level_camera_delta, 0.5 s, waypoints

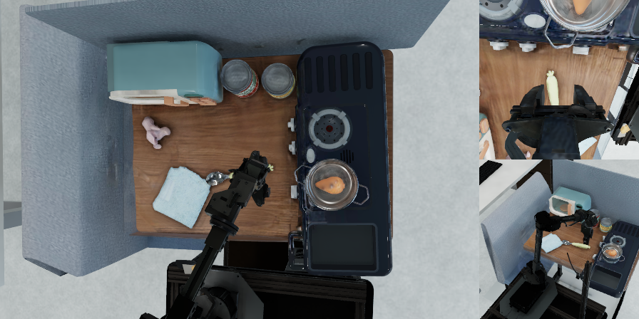R -132 807 -49, 0 100 -1, 10 -1 -99, 42. Camera 892, -22 98 -2, 98 22 0

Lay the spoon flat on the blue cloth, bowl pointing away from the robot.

R448544507500487500500
